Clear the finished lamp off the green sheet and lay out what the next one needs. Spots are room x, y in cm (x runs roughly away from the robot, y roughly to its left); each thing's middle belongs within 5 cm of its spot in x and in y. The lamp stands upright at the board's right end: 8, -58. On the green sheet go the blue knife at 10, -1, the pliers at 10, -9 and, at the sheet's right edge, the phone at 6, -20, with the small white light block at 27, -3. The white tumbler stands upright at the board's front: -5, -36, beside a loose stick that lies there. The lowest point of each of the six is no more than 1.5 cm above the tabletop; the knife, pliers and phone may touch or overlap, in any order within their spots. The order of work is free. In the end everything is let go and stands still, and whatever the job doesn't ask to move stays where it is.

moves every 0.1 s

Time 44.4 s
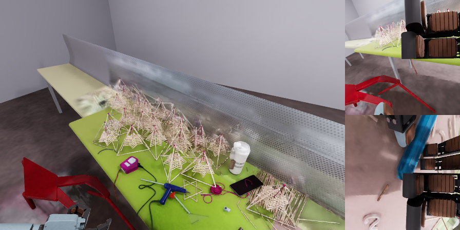C533 R614696301515599492402516508027e580629245 L409679330468547582594508532147e391632249 E500534

R500488499
R500479500
R500471500
R500483500
R500496500
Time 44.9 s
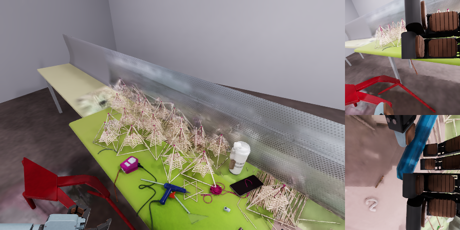C533 R614686301515599491402516508027e585630238 L409679330469547582595508532147e391632249 E500534

hold
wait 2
R486496507500493500500
R473492515500486500500
R461490519500476500500
R455489521500468500500
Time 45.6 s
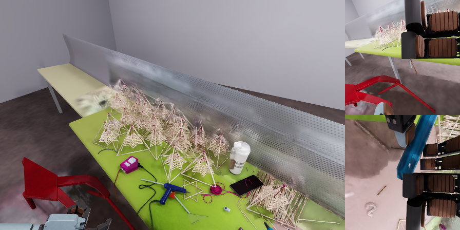C533 R600683308517598496403516480027e588630234 L409679330469547582595508532147e391632249 E500534

R451491520500465500500
R451493519500465500500
R449495519500465500500
R448497518500466500500
R448500517500465500500
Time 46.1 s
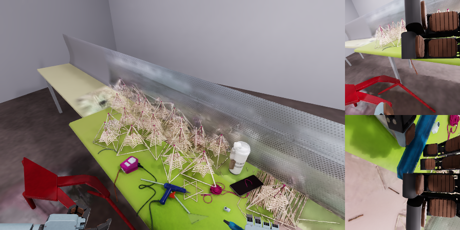C533 R571681318515599506437514424027e603629231 L409679330469547582595508532147e391632249 E500534

R450503516500465499500
R453507513500466499500
R455510511500466499500
R464513508501469499500
R469514507501471499500
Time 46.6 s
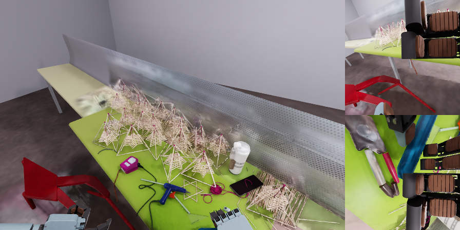C533 R546686324506599514495514401027e616627245 L409679330469547582595508532147e391632249 E500534

R478519504501479498500
R486520503501488498500
R492518501501495499500
R498515501
R500506499500500500523
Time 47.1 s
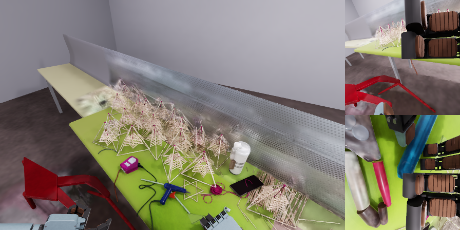C533 R540695324505599516511515402030e612626254 L409679330469547582595508532147e391632249 E500534

R501496498500500499523
R500496499500500500509
hold
hold
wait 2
R501490501
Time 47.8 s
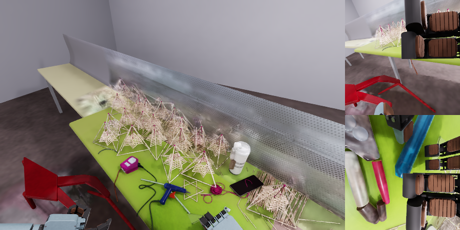C533 R540693325505599516512516402041e614626254 L409679330469547582595508532147e391632249 E500534

R501480501
R511475511499501501500
R521474521499502502500
R529471531498508505514
R533467536496513508514
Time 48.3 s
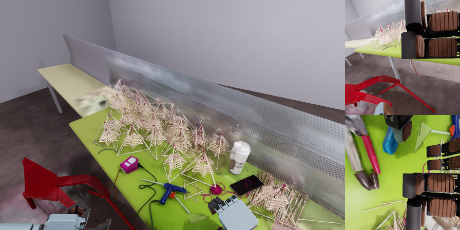C533 R550679334501599512502512401051e625622254 L409679330469547582595508532147e391632249 E500534

R533466537496513510520
R532467537496514511516
R533467539497514510521
R531468539497514510515
R532467540498514511520
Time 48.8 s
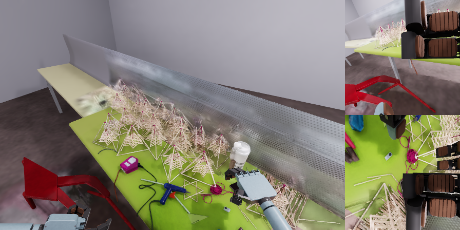C533 R568662356484598507474503404085e630619256 L409679330469547582595508532147e391632249 E500534

R530467540499514512515
R530469540499514510521
R528468541500514511516
R527467541501514512519
R528467543501515512514
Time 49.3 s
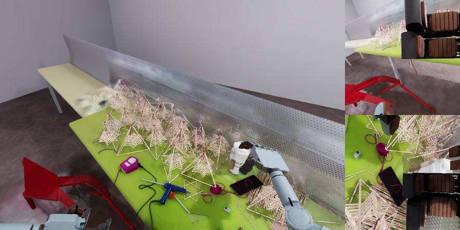C533 R584645378466593513449494414118e627618263 L409679330469547582595508532147e391632249 E500534

R526468543502515512507
R525468543503515512500
R519474535502510508500
R512480527501505504500
R507491514
